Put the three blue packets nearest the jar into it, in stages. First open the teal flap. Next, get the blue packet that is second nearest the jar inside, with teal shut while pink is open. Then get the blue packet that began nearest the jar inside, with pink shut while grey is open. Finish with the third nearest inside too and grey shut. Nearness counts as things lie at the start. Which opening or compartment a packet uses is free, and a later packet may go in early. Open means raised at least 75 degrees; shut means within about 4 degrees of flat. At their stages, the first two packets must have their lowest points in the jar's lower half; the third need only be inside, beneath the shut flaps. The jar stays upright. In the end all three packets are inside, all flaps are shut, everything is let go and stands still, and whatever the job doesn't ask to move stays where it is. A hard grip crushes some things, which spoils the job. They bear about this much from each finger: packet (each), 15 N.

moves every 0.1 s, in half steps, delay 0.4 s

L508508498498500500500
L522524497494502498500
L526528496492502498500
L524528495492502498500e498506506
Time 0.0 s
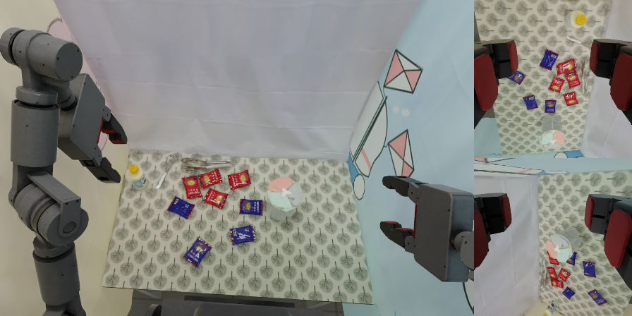C561 R606709324503583556498556417106e567632205 L409708359502600508505491599106e403644301

L524526495492504498500e498508508
L526524496494504498500
L524526497494502498500
L524526497494502498500
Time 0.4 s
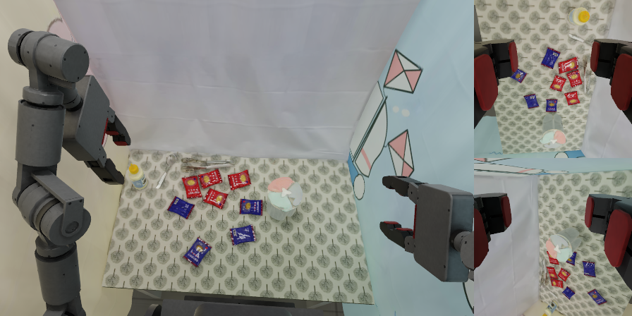C561 R606709324503583556498556417106e568631205 L412710358502600506505494600106e404645302

L526526496494502498500
L526526496494502498500
L524526497496502498500e480492495
L524526495496502496500e467478486
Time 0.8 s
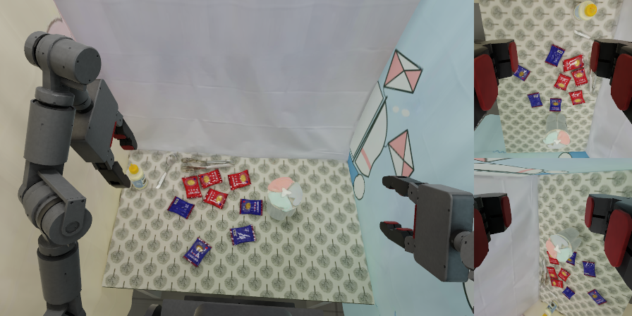C561 R606709324503583556498556417106e568631205 L416714357502600503505497600106e405647303

L526524496498504496500
L528524498496504496500
L526524496496502496500e500506506
L524526495e490498499
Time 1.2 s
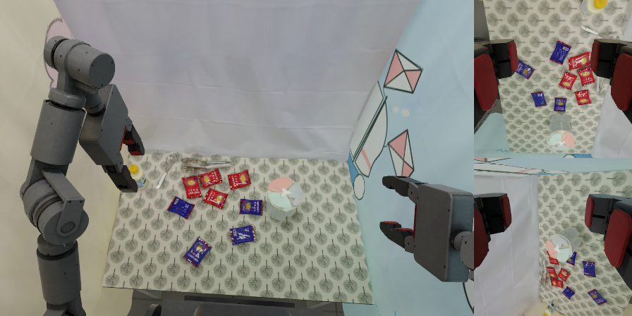C561 R606709324503583556498556417106e568631205 L421719356503600499506501600106e405647303

L528524496498502496500
L528524496
L526526494496504496500
L526524494496504496500e502506506
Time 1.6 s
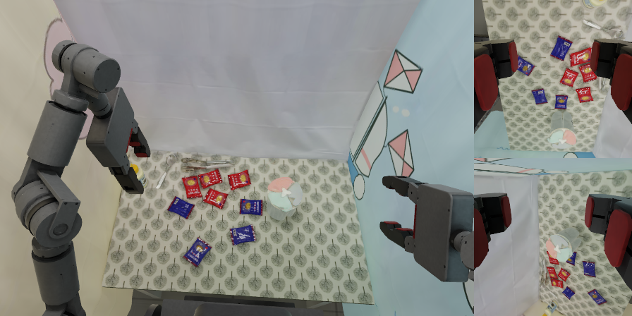C561 R606709324503583556498556417106e568631205 L424722355504600497507502600106e403645302

L526526494
L528526494
L528524496498502496500
L528524494498502494500
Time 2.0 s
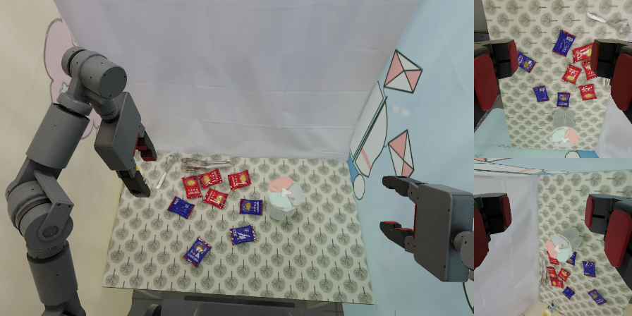C561 R606709324503583556498556417106e568631205 L429726354506600496507503600106e401644301

L526524494
L526524494498504496500
L526524492
L526524492
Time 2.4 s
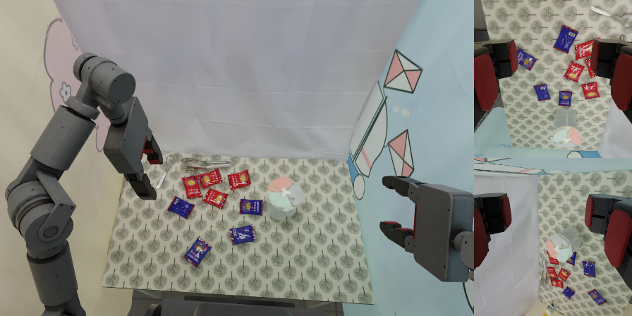C561 R606709324503583556498556417106e568631205 L433730354506600495508504600106e401644301

L528524494498502496500
L528524494
L526524492
L528524492498502496500
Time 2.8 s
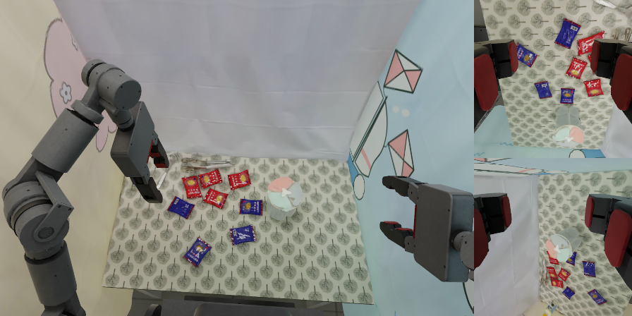C561 R606709324503583556498556417106e568631205 L437734353508600495509505599106e400643300

L528524492498502494500
L528524492
L526524492
L528524492498504496500
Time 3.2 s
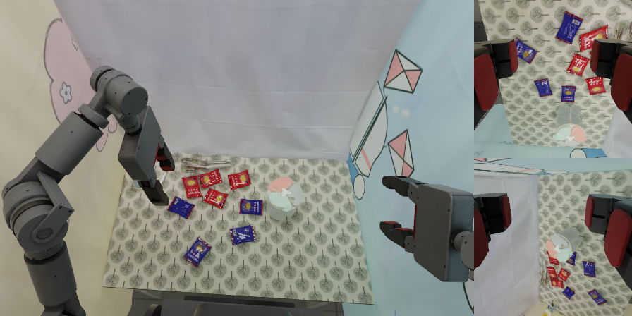C561 R606709324503583556498556417106e568631205 L441738352509599494509505599106e400643300

L528524492498504496500
L528524492500502496500
L527526490
L527524490
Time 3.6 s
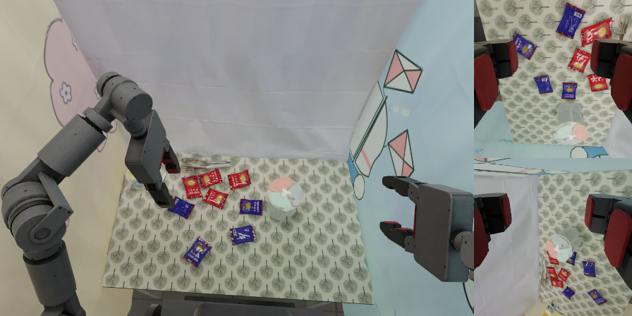C561 R606709324503583556498556417106e568631205 L446741351511599494509505599106e400643300

L526522492498502496500
L527524490
L527524490500502496500
L527522490
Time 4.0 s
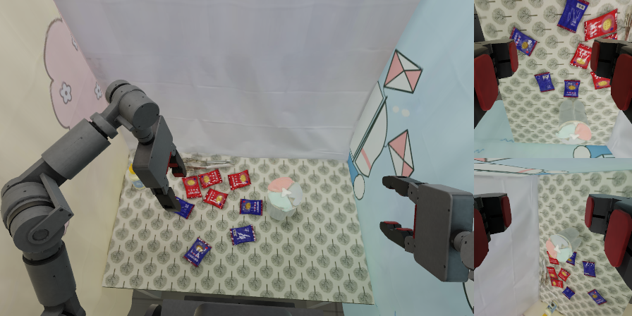C561 R606709324503583556498556417106e568631205 L450746350512599494510505599106e400643300

L527522490498502496500
L527524490
L527524490500502496500
L527524490
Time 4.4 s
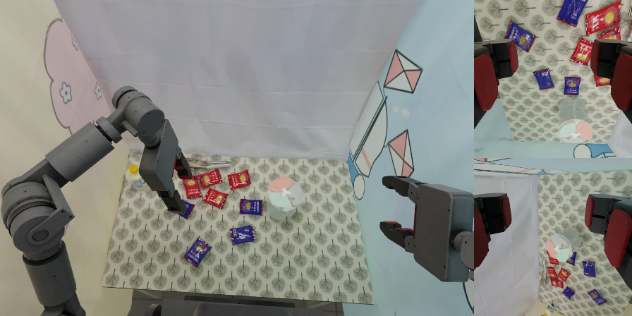C561 R606709324503583556498556417106e568631205 L454749349514599494511504599106e400643300

L527524488
L525522490498502496500
L525524488
L527524488
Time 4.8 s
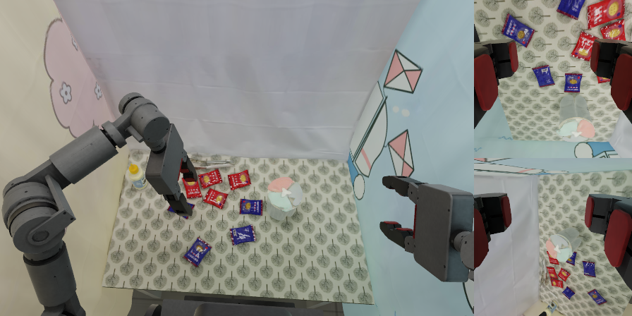C561 R606709324503583556498556417106e568631205 L459753348515599495511504599106e401643300

L527524486500502496500
L527524486
L525522488
L525522488
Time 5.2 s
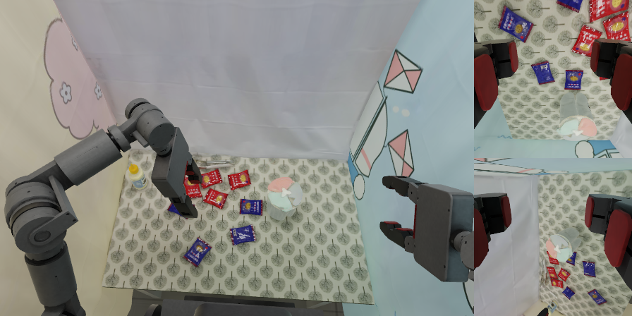C561 R606709324503583556498556417106e568631205 L463756348517598495511503599106e402643300

L527524488498502496500
L527524488
L527524486
L525522486
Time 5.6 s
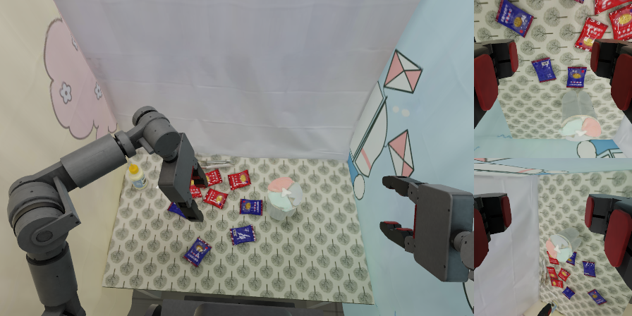C561 R606709324503583556498556417106e568631205 L468760346518598495511503599106e403643300

L525522486500500496500
L525524486
L527522488
L527524486
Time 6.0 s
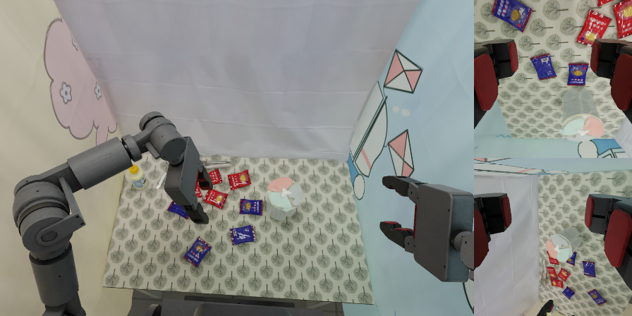C561 R606709324503583556498556417106e568631205 L472763345519598496512502599106e405644301

L525524486
L525522486
L527524484e503512510
L525524484500502496500e501510510
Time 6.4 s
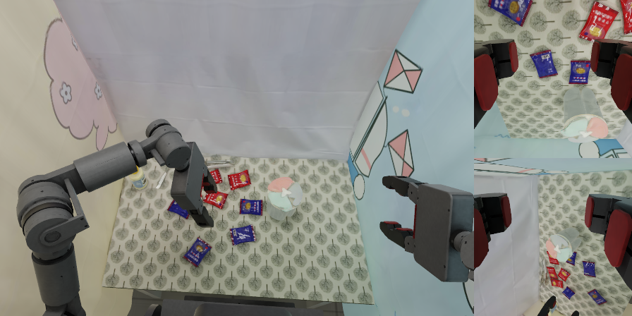C561 R606709324503583556498556417106e568631205 L476767344520598496511502599106e406644301

L525524484
L525520486
L525522486
L525524484
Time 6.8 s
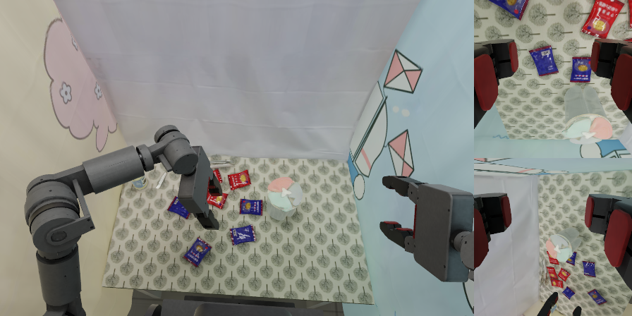C561 R606709324503583556498556417106e568631205 L481771342520598496511501599106e409645302

L525524482498500498500
L525522484
L525524484
L525524484
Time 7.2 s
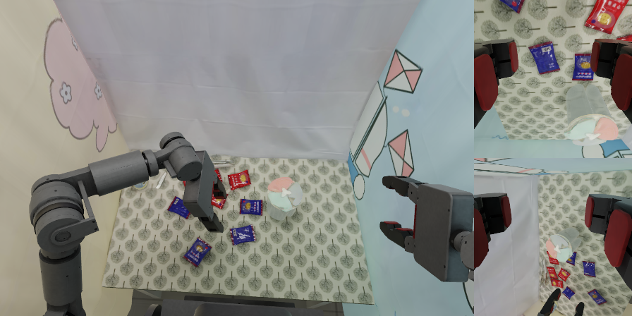C561 R606709324503583556498556417106e568631205 L485775341521598497511501599106e411646302

L525522484498500496500
L525524482
L525524482
L521518485
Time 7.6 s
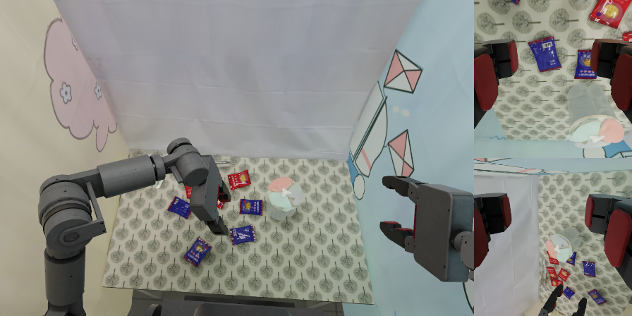C561 R606709324503583556498556417106e568631205 L489779340521598497511501599106e414647303

L519518485
L521522485
L525524482500500498500
L525524482
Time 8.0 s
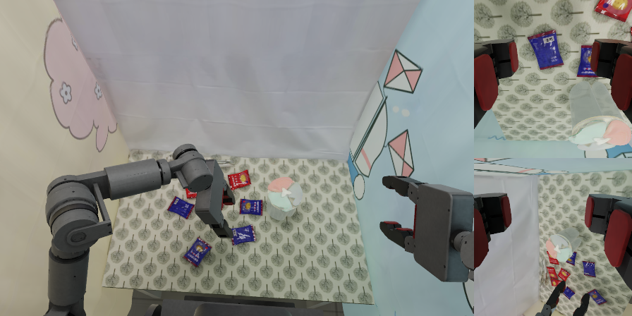C561 R606709324503583556498556417106e568631205 L492783338522597497510501599106e417649303

L523522485
L523524483498502496500
L525524482
L519518485
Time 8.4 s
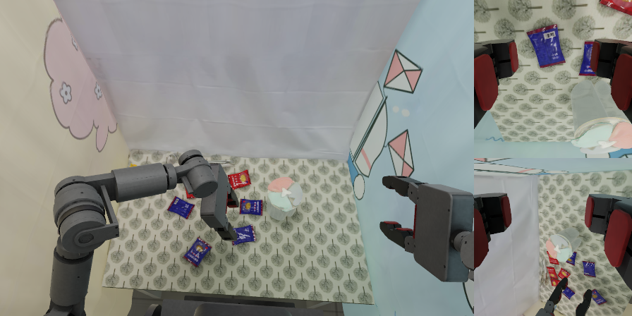C561 R606709324503583556498556417106e568631205 L496786337523597498510500600106e419650303

L517516485
L517518485
L519520483498500498500
L517518485
